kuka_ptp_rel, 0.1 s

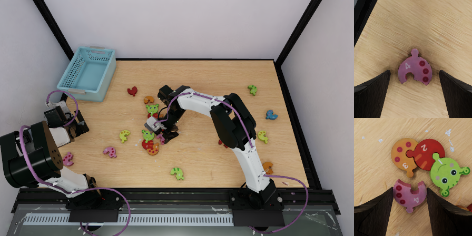R joints 43 131 98 -56 -47 -90, 251 62 35, -49 54 -69, 73 68 2, 49. L joints 27 90 28 16 -1 -1, 297 458 19, 62 33 -71, 47 -88 0, 76. Camera -119 -3 849, 50 0 -86, 0 -100 0

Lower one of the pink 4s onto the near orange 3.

R: PTP_REL {A1 0.01, A2 0.08, A3 -0.07, A4 0.02, A5 -0.07, A6 0.01}
R: GRIP(37.2)
L: GRIP(76.2)
